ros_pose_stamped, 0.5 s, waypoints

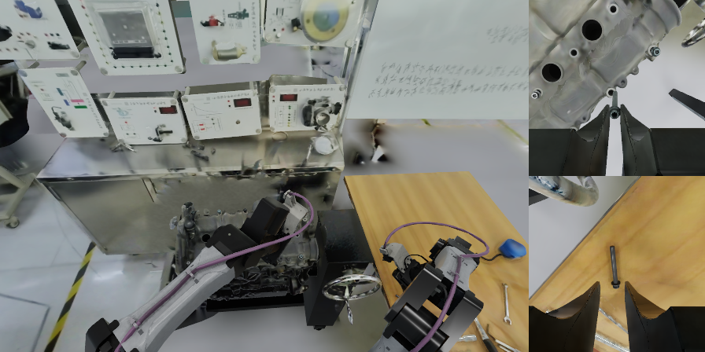R 235 -476 60, 23 21 -95, 67 -74 0, 23. L 309 -82 239, 51 -43 -74, -71 -70 -8, 9. Camera -50 -34 888, 70 -4 -72, -7 -100 -1
right_pose: {position: {x: 0.2352, y: -0.4761, z: 0.0602}, orientation: {x: -0.920, y: -0.357, z: -0.150, w: 0.058}}
right_gripper: {position: 0.0232}
left_pose: {position: {x: 0.3090, y: -0.0819, z: 0.2390}, orientation: {x: 0.855, y: -0.373, z: 0.345, w: 0.103}}
left_gripper: {position: 0.0094}

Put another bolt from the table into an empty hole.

right_pose: {position: {x: 0.2368, y: -0.4741, z: 0.0409}, orientation: {x: -0.904, y: -0.398, z: -0.136, w: 0.073}}
right_gripper: {position: 0.0242}
left_pose: {position: {x: 0.3052, y: -0.0741, z: 0.2335}, orientation: {x: 0.848, y: -0.380, z: 0.360, w: 0.085}}
left_gripper: {position: 0.0000}
